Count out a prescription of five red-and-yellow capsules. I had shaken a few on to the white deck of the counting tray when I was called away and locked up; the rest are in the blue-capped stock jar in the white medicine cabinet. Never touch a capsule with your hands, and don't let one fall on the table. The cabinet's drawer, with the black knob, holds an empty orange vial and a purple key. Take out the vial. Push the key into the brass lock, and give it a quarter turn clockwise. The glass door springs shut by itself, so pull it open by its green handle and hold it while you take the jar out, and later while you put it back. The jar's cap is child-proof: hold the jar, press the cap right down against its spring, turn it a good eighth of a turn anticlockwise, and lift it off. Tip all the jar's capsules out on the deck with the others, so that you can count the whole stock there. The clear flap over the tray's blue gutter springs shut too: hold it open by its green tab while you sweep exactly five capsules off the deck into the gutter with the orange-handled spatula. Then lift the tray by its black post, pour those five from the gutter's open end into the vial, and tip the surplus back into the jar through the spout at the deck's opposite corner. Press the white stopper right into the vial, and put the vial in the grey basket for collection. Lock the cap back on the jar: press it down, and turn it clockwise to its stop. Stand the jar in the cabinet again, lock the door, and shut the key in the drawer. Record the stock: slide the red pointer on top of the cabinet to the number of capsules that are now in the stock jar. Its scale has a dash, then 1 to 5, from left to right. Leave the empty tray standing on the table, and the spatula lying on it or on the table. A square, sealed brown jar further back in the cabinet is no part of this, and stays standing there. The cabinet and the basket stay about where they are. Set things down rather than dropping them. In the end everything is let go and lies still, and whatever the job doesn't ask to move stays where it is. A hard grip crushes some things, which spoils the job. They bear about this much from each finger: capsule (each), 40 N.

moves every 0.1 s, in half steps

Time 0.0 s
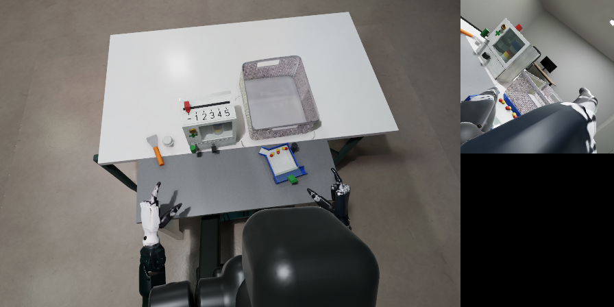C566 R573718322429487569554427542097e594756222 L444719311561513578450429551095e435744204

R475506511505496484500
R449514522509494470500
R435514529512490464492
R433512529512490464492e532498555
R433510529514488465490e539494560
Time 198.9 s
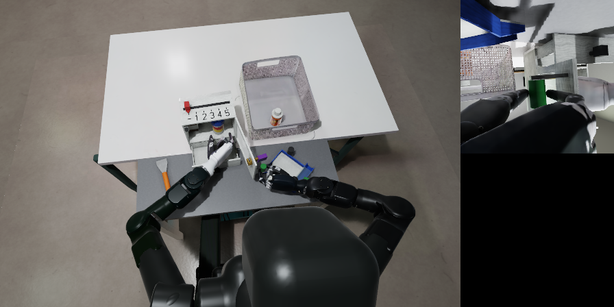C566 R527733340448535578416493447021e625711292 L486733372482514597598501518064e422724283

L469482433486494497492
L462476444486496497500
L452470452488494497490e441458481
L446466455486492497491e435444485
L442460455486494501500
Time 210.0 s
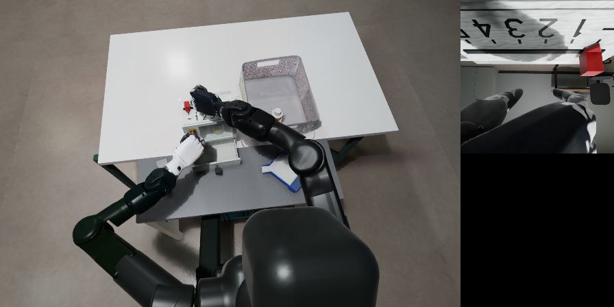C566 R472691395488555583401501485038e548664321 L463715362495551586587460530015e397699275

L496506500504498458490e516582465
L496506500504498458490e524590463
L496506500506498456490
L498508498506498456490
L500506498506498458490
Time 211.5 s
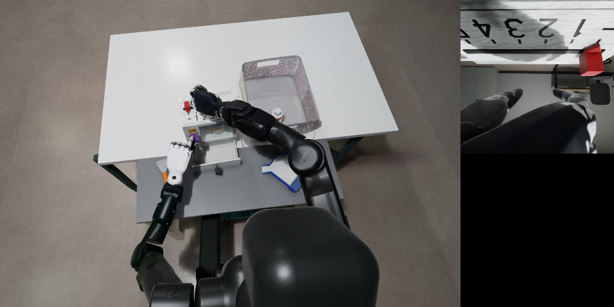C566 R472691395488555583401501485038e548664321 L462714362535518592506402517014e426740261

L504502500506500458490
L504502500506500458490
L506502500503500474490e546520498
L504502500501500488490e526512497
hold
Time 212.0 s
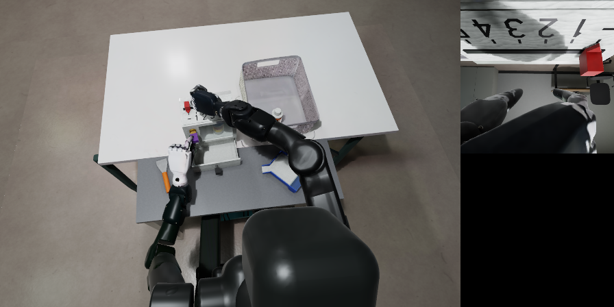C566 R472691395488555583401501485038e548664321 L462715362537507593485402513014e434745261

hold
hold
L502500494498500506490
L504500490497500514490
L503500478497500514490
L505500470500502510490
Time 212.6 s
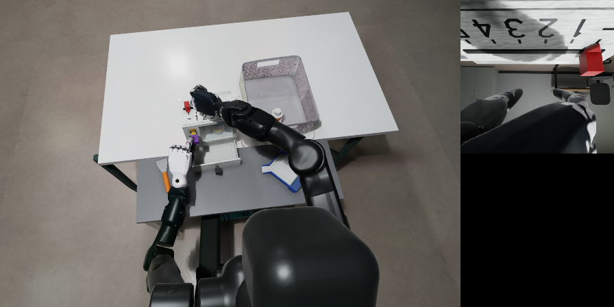C566 R472691395488555583401501485038e548664321 L463714360537510592489402515014e433745259

L505500474500500508490
L505500480
L503500482
L497500484
L497500484e509510480
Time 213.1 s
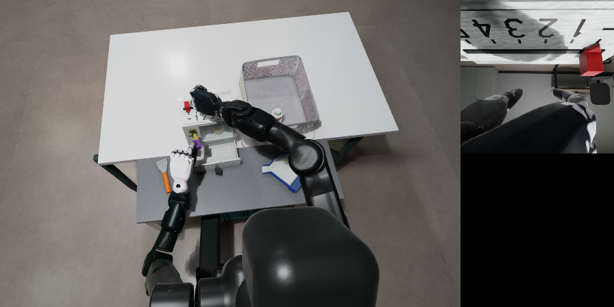C566 R472691395488555583401501485039e548664321 L465715355538511592491402516014e433746255

L497500484e511510480
L495498484
L500500490
L498500496
hold
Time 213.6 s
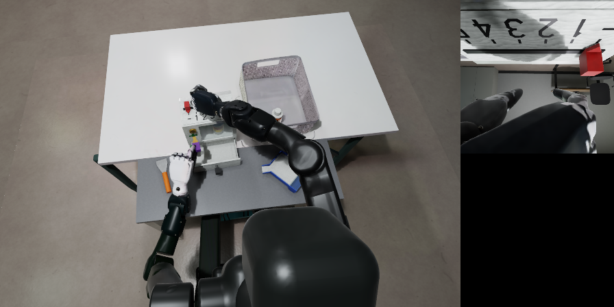C566 R472691395488555583401501485039e548664321 L464715353537512592492402516014e433747252

hold
hold
hold
L506502498495504516490
L512508499489508532490
L514502493486510537490
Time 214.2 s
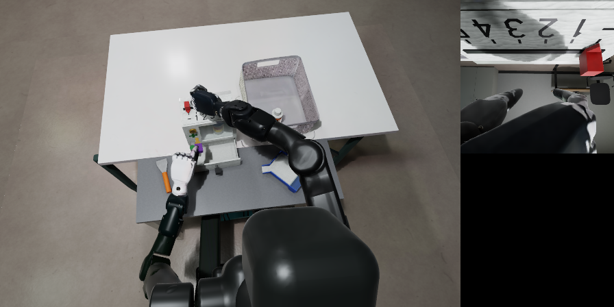C566 R472691395488555583401501485039e548664321 L466717352538522590504403522014e429745252

L512494491486510539490
L514488491488512540490
L512488491488510540490
L510490494488510540490
L512492497488510540490
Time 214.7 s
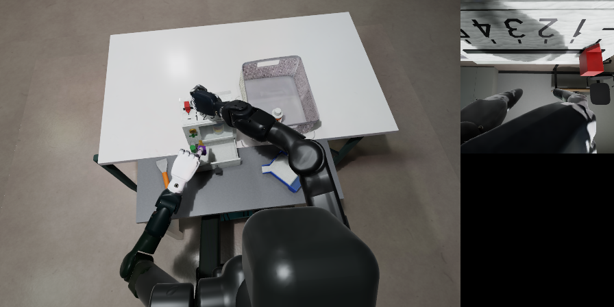C566 R472691395488555583401501485039e548664321 L469717351534546582536413533014e417737255

L510496502488510540490
L510498504488510540490
L508504508488510540490
L510506510488510540490
L509510512488510538490
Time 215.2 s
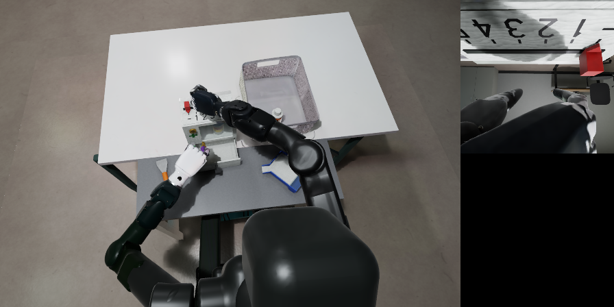C566 R472691395488555583401501485039e548664321 L472721352521565573565435539014e408726264

L511512515488510538490
L511518517488510538490
L513520517488512538490
L515524517488512538490e489432562
L515528519488512538490e493426566
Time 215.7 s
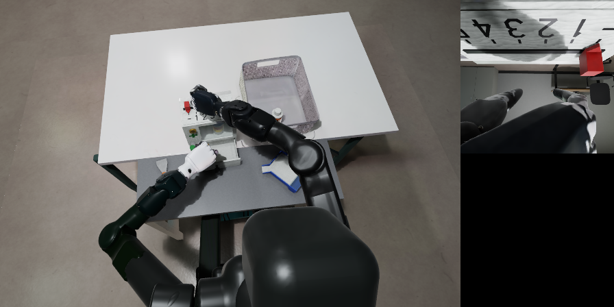C566 R472691395488555583401501485039e548664321 L476729354505578562585464538014e407715276

L513530521488514540490
L515530521488514538490
L523532521488514536490
L529540519488514536490e535442570
L531542525491510524490e533450560
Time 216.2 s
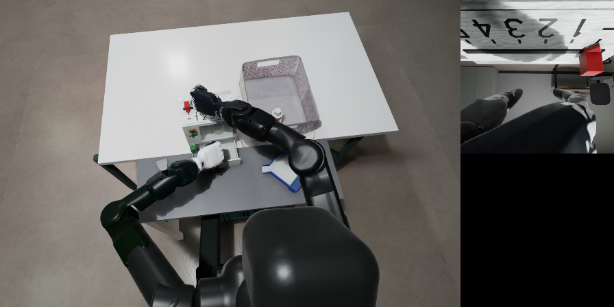C566 R472691395488555583401501485039e548664321 L479741357485583553595497530014e411704290

L522538535497506516490
L518538539
L521546533
L515540521e523490521
L511528513e513478521
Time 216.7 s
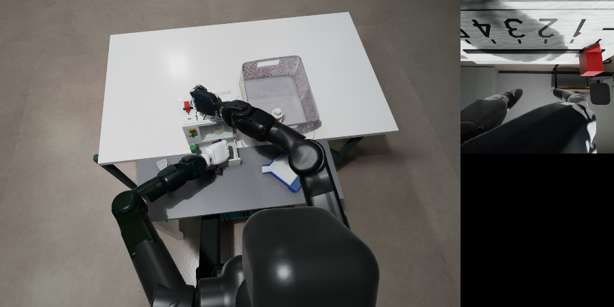C566 R472691395488555583401501485039e548664321 L483751364483583553596502528014e418702296

L504508510500500500526
L500498508500500500526
L502496504500500498517
L500498502500500498506
hold
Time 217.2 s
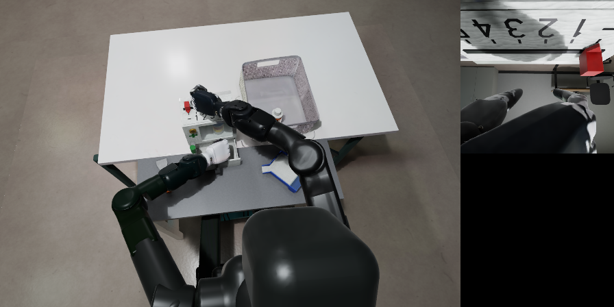C566 R472691395488555583401501485039e548664321 L483751365483583553596502528029e418700298

hold
hold
L495476488
L487452473
L492438464510498502500
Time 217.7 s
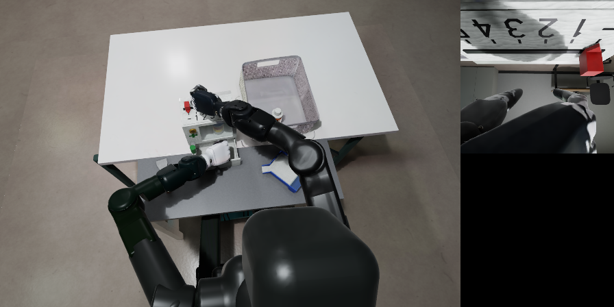C566 R472691395488555583401501485039e548664321 L483746361483583553596501528029e416699297

L496438462518494503500e469470487
L524456449526492501490e488500489
L539474444530492503490
L538492452520496501500
L546518448520496499493
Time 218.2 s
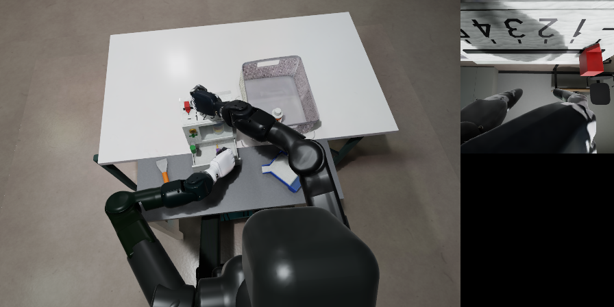C566 R472691395488555583401501485039e548664321 L487736353476568569593496536024e415701294

L542526454528490501493
L540534454514496499500
L536544464510498498500e534584467
L523538483516494503500e532588459
L519550481512494503500
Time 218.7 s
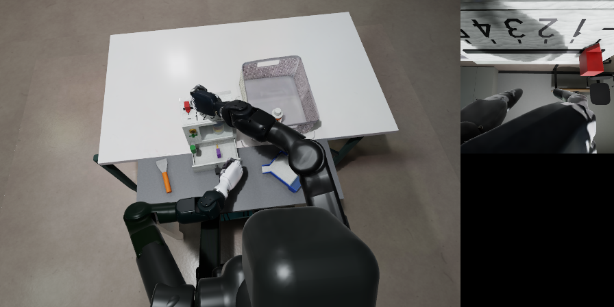C566 R472691395488555583401501485039e548664321 L494742347471553580591490540019e422717290

L519548479508496500500
L511530486
L506520498504498500500
L502512510508498500500e511530476
L501512512506496500500e513532477
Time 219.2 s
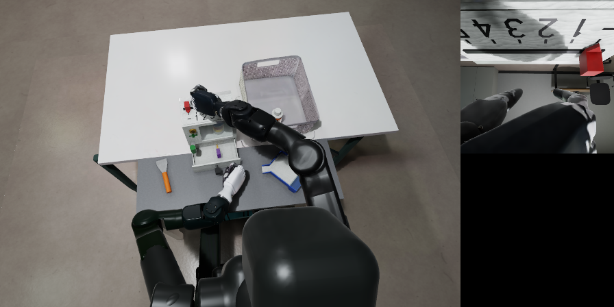C566 R472691395488555583401501485039e548664321 L496747347469548582590488541019e426725285

L500516508504496500500
L502514508
L502510510506498502500
L502504508e511518484
L504504502e507516486
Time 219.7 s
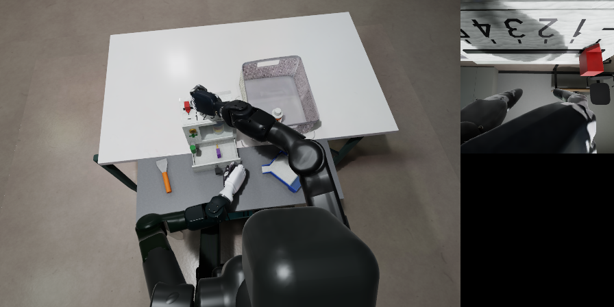C566 R472691395488555583401501485039e548664321 L496749349468545583590487542019e428729283

L500504498
hold
hold
hold
R492498494 L497500512
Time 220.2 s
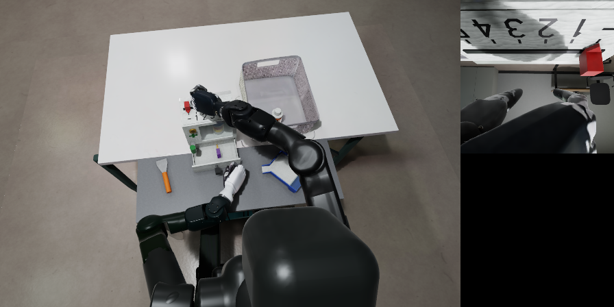C566 R472691395488555583401501485039e548664321 L496750349467545583590487542019e429730282

R485496485 L497500526
R471490473 L490500550
R460486462 L487498567
R446496455 L484494577e513490521
R440510453 L485494575e515494517
